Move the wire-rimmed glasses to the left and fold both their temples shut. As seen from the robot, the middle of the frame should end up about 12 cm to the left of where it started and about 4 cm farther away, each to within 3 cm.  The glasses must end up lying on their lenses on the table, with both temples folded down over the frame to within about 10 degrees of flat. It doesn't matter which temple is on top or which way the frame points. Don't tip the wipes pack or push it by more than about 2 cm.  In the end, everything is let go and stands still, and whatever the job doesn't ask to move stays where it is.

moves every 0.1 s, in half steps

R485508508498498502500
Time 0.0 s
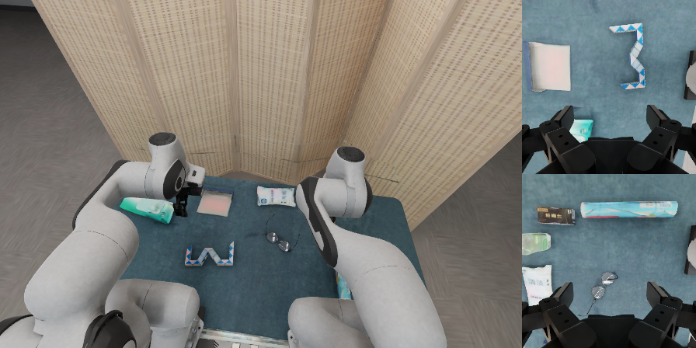C551 R557699362501600502494502400085e549616243 L436701373501600500492500400085e425616255

R467516516498496504500
R437534531495490507493
R410550544493488511493
R385570557489484513487
R372584566486482516493
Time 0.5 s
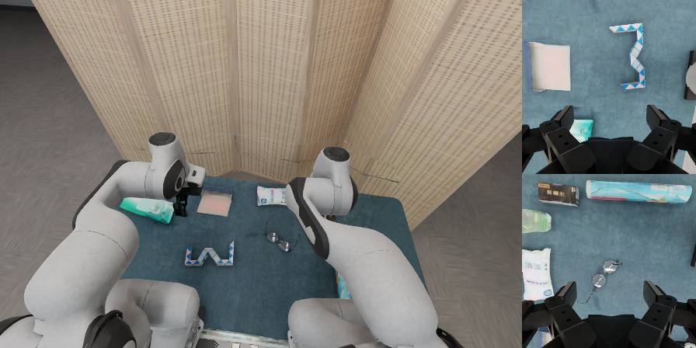C551 R545704367497600502501502400075e551613250 L436701373501600500492500400085e425616255

R369594572484482516489
R369598574484482516494
R377604572483484514491
R385606569485484514495
R400604559487486513494
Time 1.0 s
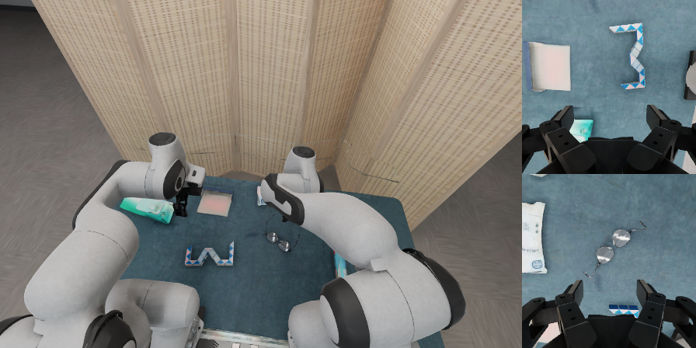C551 R522722378489599494512495401062e550608276 L436701373501600500492500400085e425616255

R415600551489486513500
R438584539491490511500
R455570529493492509500
R472542519495496507500
R481522512496496504500
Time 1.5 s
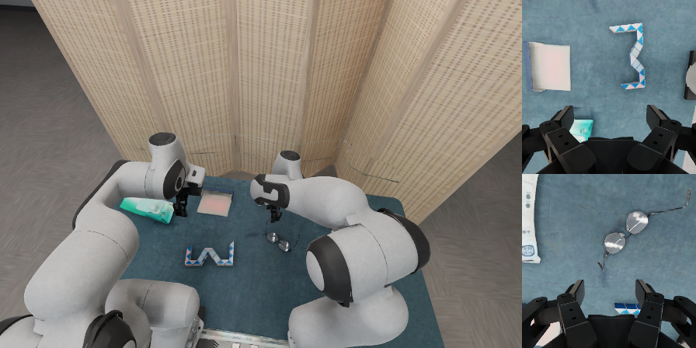C551 R513736384486598488517491402060e547609294 L436701373501600500492500400085e425616255

R487506507
R488500503
R490500501
R490502499
R492504499
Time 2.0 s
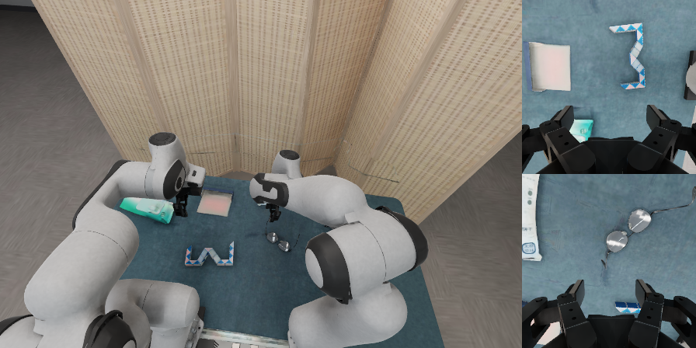C551 R512736384485598488518491402060e547610295 L436701373501600500492500400085e425616255

R494504499
R498504500
hold
hold
hold
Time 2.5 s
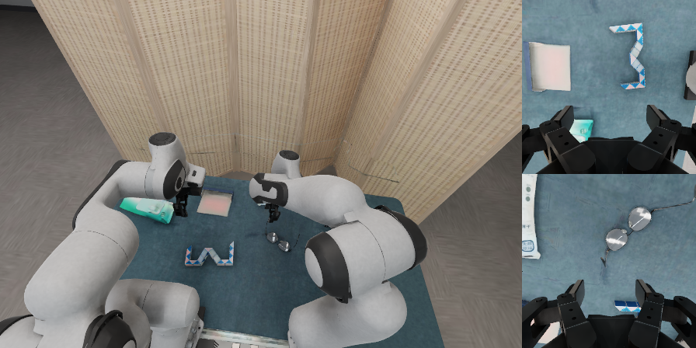C551 R512736384485598488519491402060e547610295 L436701373501600500492500400085e425616255

hold
hold
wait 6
R502516502500500500494
R505532506500500500494
R503556506500500500484
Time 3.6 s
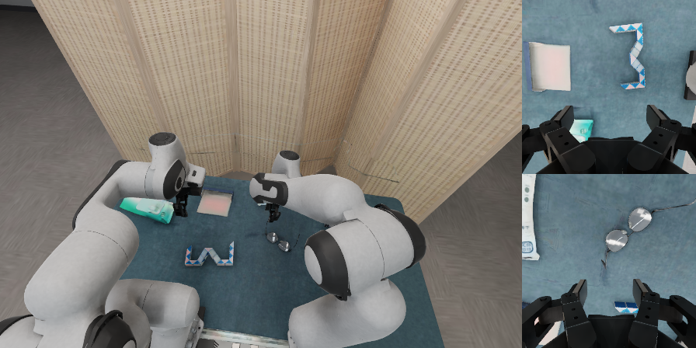C551 R512738385485598487519490402054e547610297 L436701373501600500492500400085e425616255

R501578508502500500489
R499586506502500500482
R496584500502500500492
R496560496502500500492
R493544495504500500495
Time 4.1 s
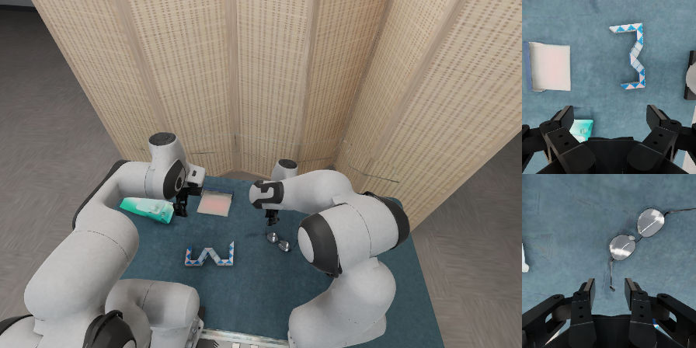C551 R512751385485598486519489402036e545613307 L436701373501600500492500400085e425616255

R493534495504500500495
R494520497506500499495
R496512496504500500469
R496506496504500500469
R498504496504502500470
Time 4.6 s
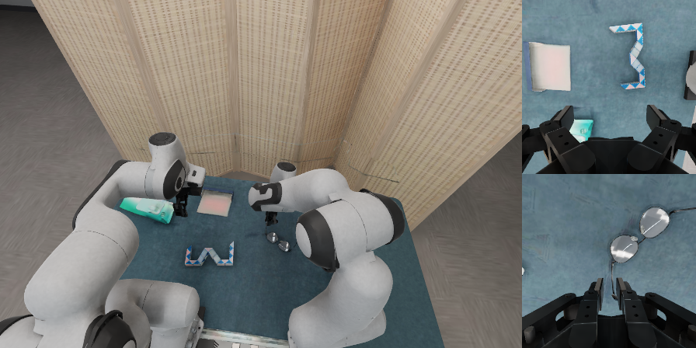C551 R512754385485598486519489402017e544614310 L436701373501600500492500400085e425616255

R498502496504502502483
R498502496
R497504494
R499502494
R501502492
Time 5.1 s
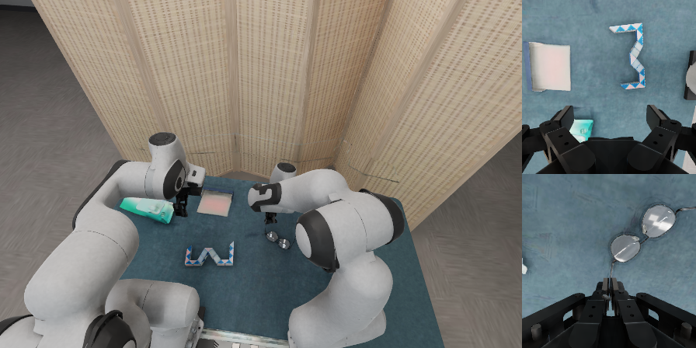C551 R511754386484598488518491402003e544614310 L436701373501600500492500400085e425616255

R503502492
R503502492
R503502492
R503494492
R503486492
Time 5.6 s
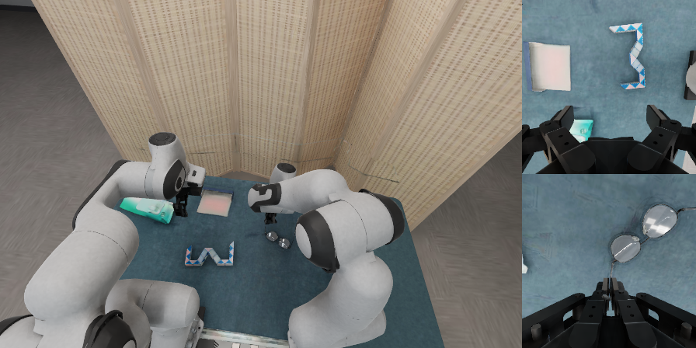C551 R511754386484598488518491402003e544614309 L436701373501600500492500400085e425616255

R503472492
R503458492
R505460491
R505464491
R505472491
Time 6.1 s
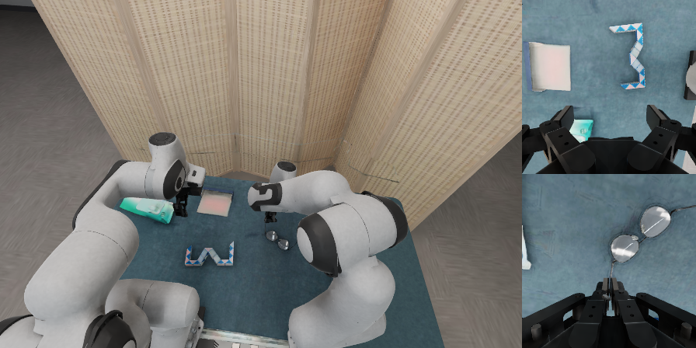C551 R511752386484598489518492402003e545613307 L436701373501600500492500400085e425616255

R507480491
R505484491
R505484493
R506484495
R506488497
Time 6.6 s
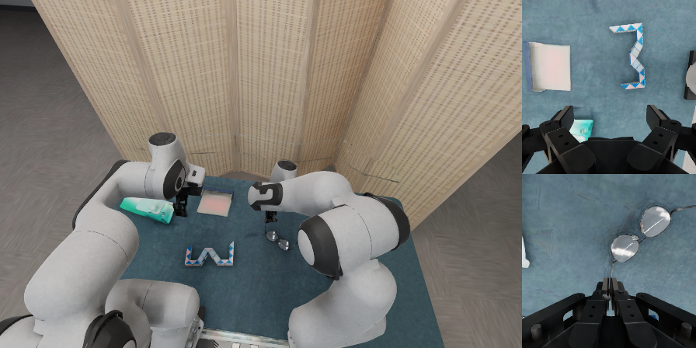C551 R511750385484598488519491402003e545613306 L436701373501600500492500400085e425616255

R506492499
R504498500
hold
R500504500
R500504500
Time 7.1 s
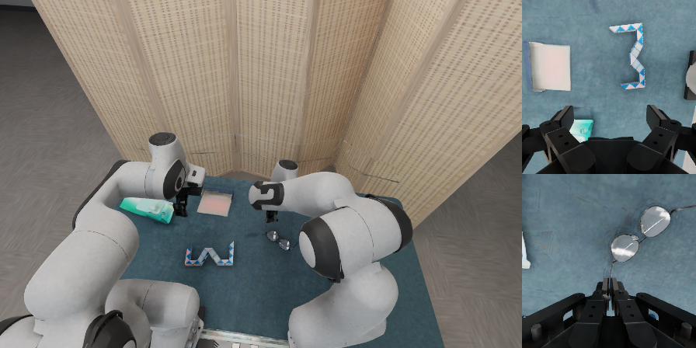C551 R512749385484598488518491402003e545612304 L436701373501600500492500400085e425616255

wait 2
R498502502
R500502504
R500502504
R500502504
R500502504
R500502504
R500502504
R500502504
R500502504
R500502504
R483500512
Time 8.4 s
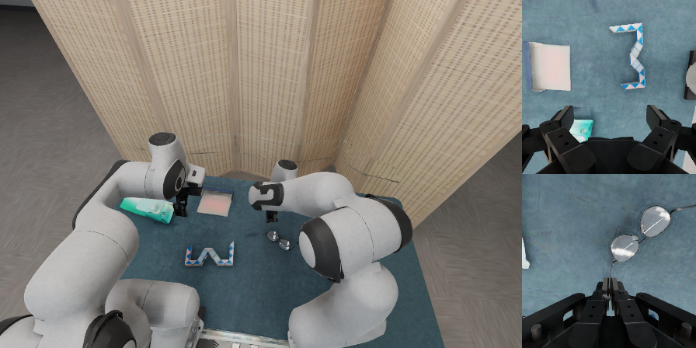C551 R511749384484598488518491402003e545612305 L436701373501600500492500400085e425616255

R466500520
R439498533
R418500543
R428502538
R424508538
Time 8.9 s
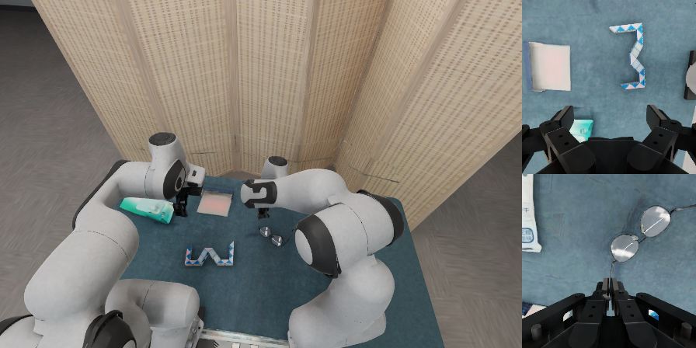C551 R502747389484598489518492402003e543614308 L436701373501600500492500400085e425616255

R422510539
R439508531
R437510531
R441512529
R445512528
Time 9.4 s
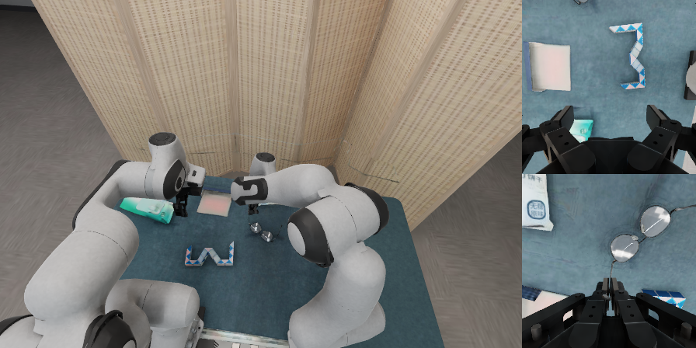C551 R492749394484598490517492402003e540617314 L436701373501600500492500400085e425616255

R450516523
R458518521
R465518516
R469516513
R475514511
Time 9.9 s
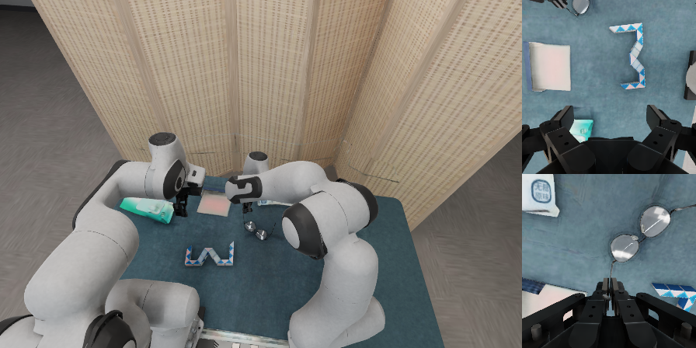C551 R486751397484598489518492402003e538620319 L436701373501600500492500400085e425616255

R477514509
R481516508
R481518508
R483516508
R485512508500498498533
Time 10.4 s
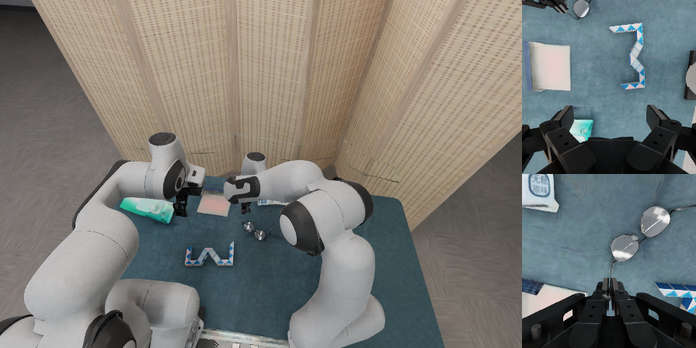C551 R484754398484598488518491402003e537622322 L436701373501600500492500400085e425616255

R487508507500498500533
R488504505500498500533
R488504505500500500520
R490504505500500500508
R490504505
